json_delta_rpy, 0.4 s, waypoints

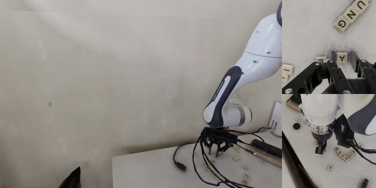R 541 -63 15, 0 0 -100, 78 62 0, 31. Camera 113 523 545, 89 -34 -30, -36 -93 0

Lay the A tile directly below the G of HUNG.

{"arm": {"position": {"x": 0.4, "y": -0.2, "z": -0.6}, "rotation": {"roll": 0.1, "pitch": 0.3, "yaw": 0.2}}}
